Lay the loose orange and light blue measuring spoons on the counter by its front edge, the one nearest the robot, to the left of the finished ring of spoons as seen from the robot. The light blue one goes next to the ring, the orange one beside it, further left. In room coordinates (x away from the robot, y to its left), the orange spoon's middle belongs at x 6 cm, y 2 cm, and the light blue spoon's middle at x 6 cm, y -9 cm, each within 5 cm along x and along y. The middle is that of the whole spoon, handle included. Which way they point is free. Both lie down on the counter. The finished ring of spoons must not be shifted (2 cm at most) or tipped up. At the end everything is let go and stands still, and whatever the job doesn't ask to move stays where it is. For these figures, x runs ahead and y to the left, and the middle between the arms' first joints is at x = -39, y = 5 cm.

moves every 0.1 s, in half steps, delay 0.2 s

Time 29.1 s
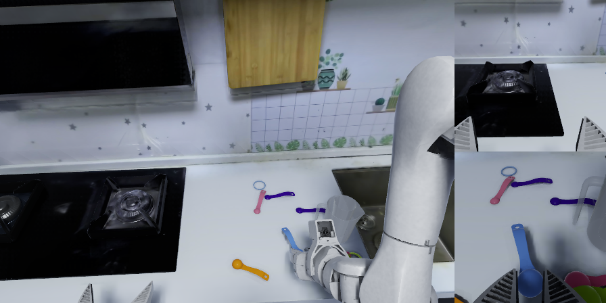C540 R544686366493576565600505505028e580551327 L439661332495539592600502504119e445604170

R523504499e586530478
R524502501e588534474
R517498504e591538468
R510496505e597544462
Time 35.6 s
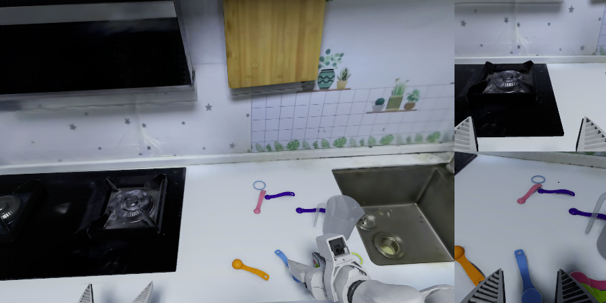C540 R544681357480570569596500528059e634585273 L439661332495539592600502504119e445604170

hold
hold
hold
hold
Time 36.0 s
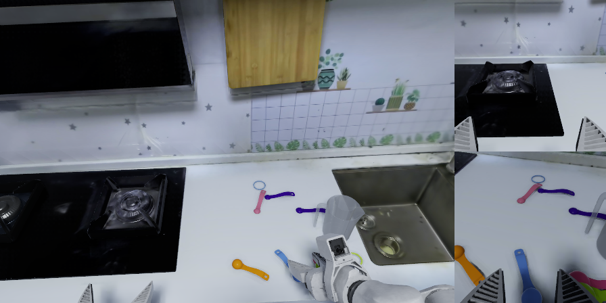C540 R544681357480570569596500528059e634585273 L439661332495539592600502504119e445604170

hold
hold
hold
hold
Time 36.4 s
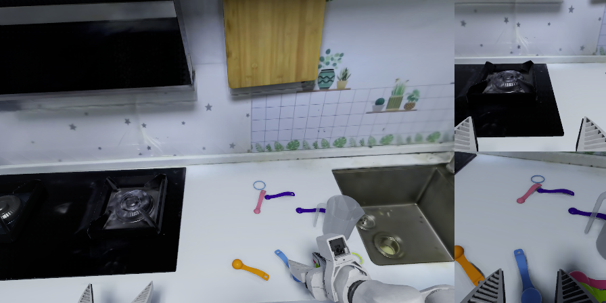C540 R544681357480570569596500528059e634585273 L439661332495539592600502504119e445604170

done
